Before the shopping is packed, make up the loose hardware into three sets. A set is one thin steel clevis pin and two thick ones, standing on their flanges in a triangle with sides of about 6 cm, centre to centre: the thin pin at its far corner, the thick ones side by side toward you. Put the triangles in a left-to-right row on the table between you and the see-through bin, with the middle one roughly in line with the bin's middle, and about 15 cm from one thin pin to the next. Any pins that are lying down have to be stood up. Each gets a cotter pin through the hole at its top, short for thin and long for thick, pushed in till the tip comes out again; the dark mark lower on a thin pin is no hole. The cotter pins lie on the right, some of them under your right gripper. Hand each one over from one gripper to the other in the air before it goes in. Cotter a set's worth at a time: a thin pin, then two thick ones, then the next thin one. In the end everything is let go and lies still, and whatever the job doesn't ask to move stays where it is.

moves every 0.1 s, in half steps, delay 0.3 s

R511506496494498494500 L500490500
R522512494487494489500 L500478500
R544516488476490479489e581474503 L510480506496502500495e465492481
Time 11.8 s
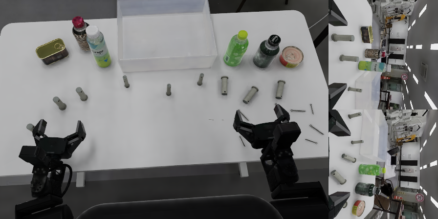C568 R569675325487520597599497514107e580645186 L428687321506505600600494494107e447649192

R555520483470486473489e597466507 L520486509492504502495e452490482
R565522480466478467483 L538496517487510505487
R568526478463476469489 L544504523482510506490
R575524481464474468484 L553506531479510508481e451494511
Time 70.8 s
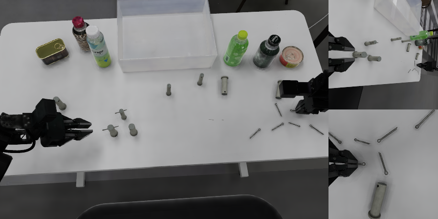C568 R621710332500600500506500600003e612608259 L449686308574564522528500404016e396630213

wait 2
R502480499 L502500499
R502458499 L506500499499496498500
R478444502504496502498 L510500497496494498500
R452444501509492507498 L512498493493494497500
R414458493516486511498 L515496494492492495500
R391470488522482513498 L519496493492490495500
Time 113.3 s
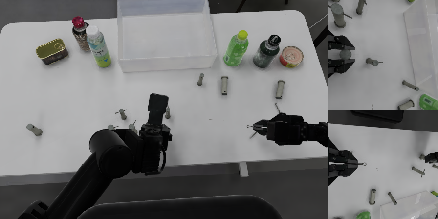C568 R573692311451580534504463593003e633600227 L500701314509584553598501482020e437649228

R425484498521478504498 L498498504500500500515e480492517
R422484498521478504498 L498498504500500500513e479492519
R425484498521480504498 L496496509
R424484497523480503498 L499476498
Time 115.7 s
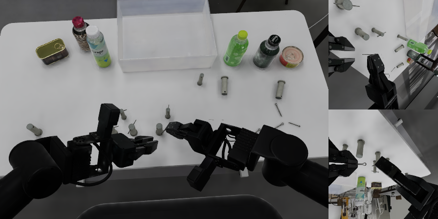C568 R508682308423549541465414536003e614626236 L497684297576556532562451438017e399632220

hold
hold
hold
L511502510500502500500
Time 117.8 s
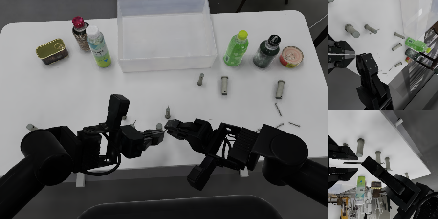C568 R508682308423548541465413536019e614625236 L502684302577556530560450438003e403634226

hold
R515490491
R532480483
R535484484493506504500
R526494485486510508500
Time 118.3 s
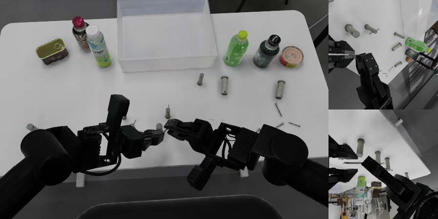C568 R508682308422548541465413536022e615625235 L502684302577556530560450438003e404634226

R510508489474520515500 L496502500504498502497
R503518498466526520500 L492504498507498503497
R493524500462528522505 L484504493511500507497
R495530503462530522505 L476508491516500511497
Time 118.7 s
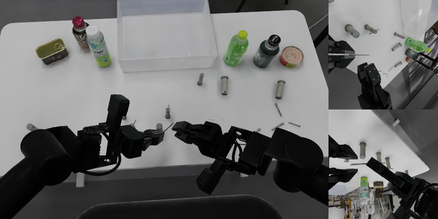C568 R513679305423548542471415544022e619622232 L502684302577556531561451438003e403634226

R491530501461530525505 L470512488522500517497
R494530501461528525500 L464516482524500521497
R495530503461528525500 L460514480524500525497
R496530505461530525500 L457516479524500525497
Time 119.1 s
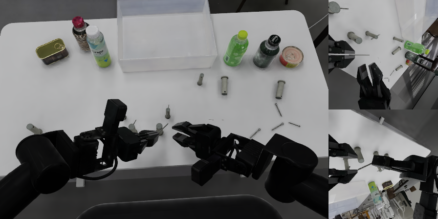C568 R512684306424547545497428569026e616626229 L498685302572558537564462434004e400632223

R492530502461528525505 L466514483523502523497
R492530502463528527505 L474518483519502524497
R494528506463528527505e466532471 L484520489514502515497
R495528503463528527500 L487526489507502508497
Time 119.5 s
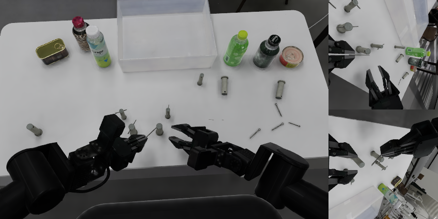C568 R511689306424545547525452584028e611632225 L488689300561563549570487429004e395628218

R494524506464528526500 L495536496
R496524505468526524500 L505540501
R484530512480516517500 L516526507
R475544517489508509500 L517508513
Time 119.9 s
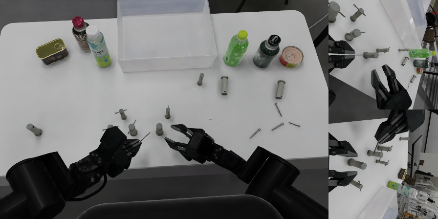C568 R509694307425543550548483586033e605638221 L484693298555565553570501428004e394627216

R468542524 L515498514
R463538524 L513500511
R468524521 L512500509
R475516517 L512500509
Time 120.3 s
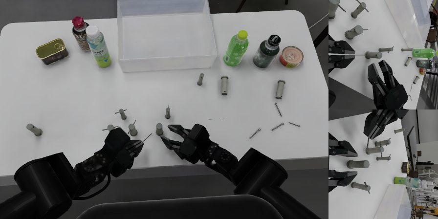C568 R505701310426542552558500582034e597642220 L486698300555564553570500428004e396630217

R489508509501498497467 L508500505
R495502503501498497467 L504500500
R499500498500500500478
R499500498500500500482
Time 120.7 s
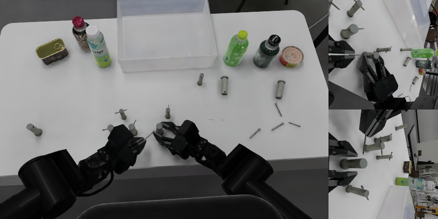C568 R500706314426543552558500581028e590645224 L488698301555564554570500428004e398631218

R499500498500500500482
R500500500500500500482
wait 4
L505496504
L506494506
L507494508
L506498506
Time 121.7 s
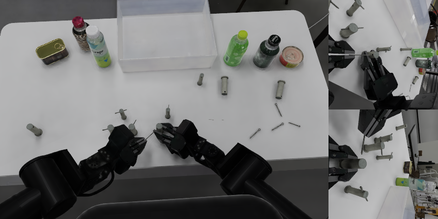C568 R499706314426543552558500582019e590645224 L488698301555564553570500428004e398631218

L505500504
hold
L499500503
L500500504
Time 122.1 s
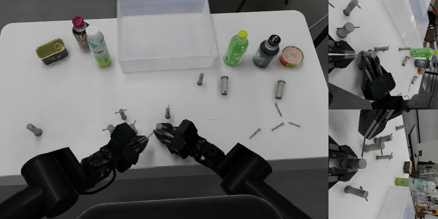C568 R499706314426543552558500582019e590645224 L490697302555564553569500428004e399632219

L502500503
L502500503
L502502503
L502502503
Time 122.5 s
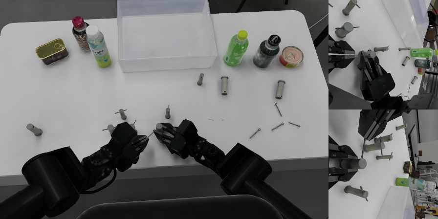C568 R499706314426543552558500582019e590645224 L490697303555564553569500428004e399632220

hold
hold
hold
hold
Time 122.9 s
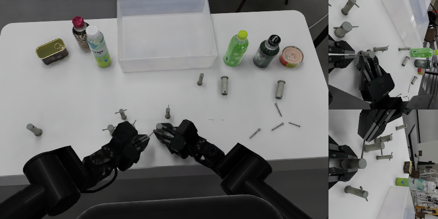C568 R499706314426543552558500582019e590645224 L490697303555564553569500428004e400633220

L503500505
L508500509
L508500509
L510500508
L510500508
L510500508
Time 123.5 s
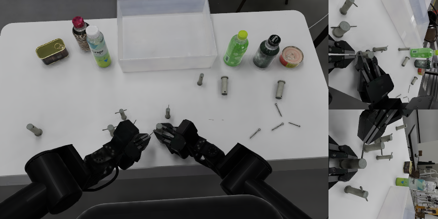C568 R499706314426543552558500582019e590645224 L491697304555564553570500428004e401633221

L509500511
L509500511
L508498509
L508498509
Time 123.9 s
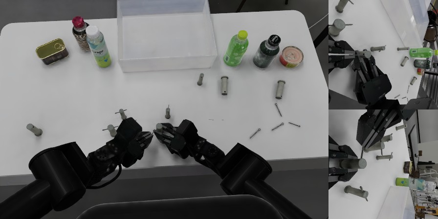C568 R499706314426543552558500582019e590645224 L493697306555564553570500428004e402634222

L509500511
L509500511
L506500506
hold
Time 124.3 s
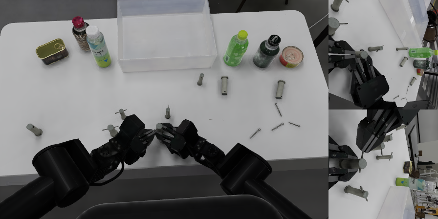C568 R499706314426543552558500582019e590645224 L495697308555564553570500428004e404635224

hold
hold
R500500500500500500518 L500500500502500499514
R500500500500500500518 L500500500502500499514
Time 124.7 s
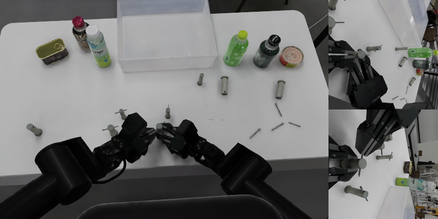C568 R499706314426543552558500582019e590645224 L496697309555564553570500428004e405636224

R500500500500500500516 L500498500502500499511
R500502500500500500505
R500502500
R499502498
hold
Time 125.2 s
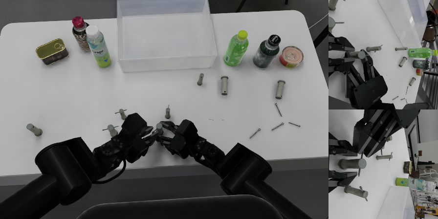C568 R499706314426543552558500582036e590645224 L496697309555564554570501428016e405636224

R515488486 L488494488
R531478477 L478490478
R549462469 L472466477
R556448465 L474442480
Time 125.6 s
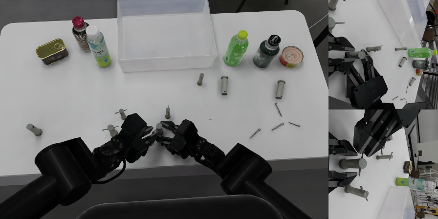C568 R499705314426543552558500582036e591645224 L495697308555564554569501428016e404635224

R560442471499502498500 L447446490498504501500
R561444482496502498500 L421464496498508504500
R575466504486508492500 L387486506499510505506
R591490520476514484500 L375496509499512505506
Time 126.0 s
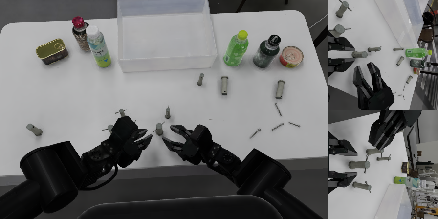C568 R509698308426543552558500581036e602640218 L490689304556563553569500427016e397630221

R608500533473520479500 L362508510498512508507
R621500542472522480500 L363506509498512508500e459428485
R627500545472524480500 L363508509497512507505e468436486
R629500549472524477500e513482530 L365508508499512505500
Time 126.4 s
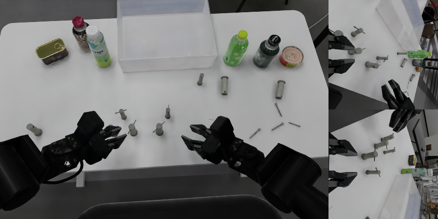C568 R525694308434556550564507576036e612633217 L470686304560565547562500422021e385615219

R629502549472524477500e505488536 L362508510500512507505
R629502549472526480500 L363508509497512507500
R629502549472526477500 L364506511499512505505
R629502549474526476500 L365504513500510504500
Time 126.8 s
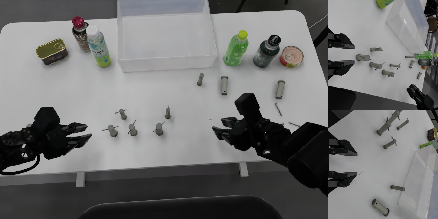C568 R550696315453576544577512563036e617627222 L444686305563567540553500415027e379603218

R625500549475528478500 L365502515500510504505
R628502547472528477500 L366500517499512503500
R613502542476524479500 L377500520501510502505
R602502539479522480500 L383498523503508501500
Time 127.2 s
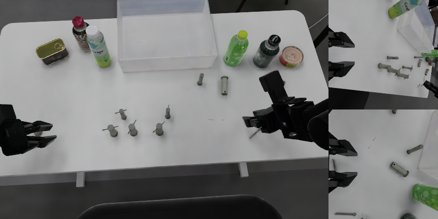C568 R576698322474591533589509545036e616625233 L418688306565570531544500410032e378600219

R574502526485518486500 L413496522503506501500
R550500521489512490500 L437494523
R525500511494506494500e496480525 L470494516
R508500505e502486511 L490496511
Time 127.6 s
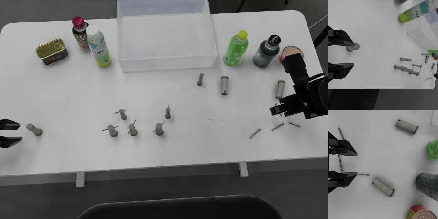C568 R598700329492598520596502529036e612620247 L394689306566571523534499406037e382608223

R505498501 L503498505
R504500500
hold
hold
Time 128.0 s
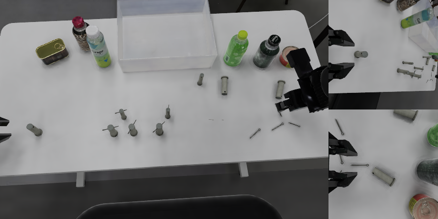C568 R603700331496599517597500525036e611618252 L388688308566571524535500406037e385612228

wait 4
R500510500501500502490 L512514505
R500522500501500502490 L524526509
R502536496497500499482 L539542514
R500542496497500499488 L545550517
R496534498500500500492 L544546516
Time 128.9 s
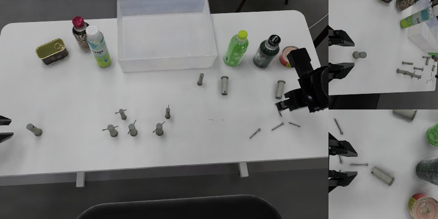C568 R603700332496598517597500525034e611617252 L390689309566571525534501406037e385612228

R499526498 L533538513
R500522496e499496505 L522528510
R498518497e500494507 L518520508
R506508499499500498484 L507510503500502500463
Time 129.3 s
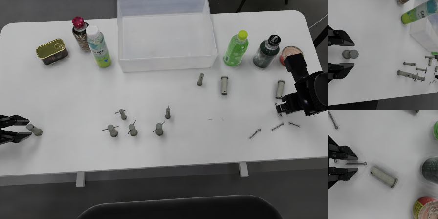C568 R603707331496598517597500524017e609619253 L399698312566571525534500406037e390618231

R503504498499500498484 L500504500500500500463
R498504497499500498492 L498500501500500500474
R496504498 L499500498500500500481
R496504498 L497500499500500500480
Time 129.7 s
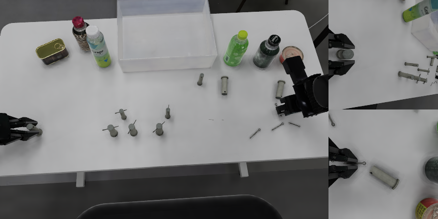C568 R604710332496598517597500524006e609618253 L402702313567571524534500406023e392621233

R496504498 L497500499500500500480
R496504498
R496504498
R496504498
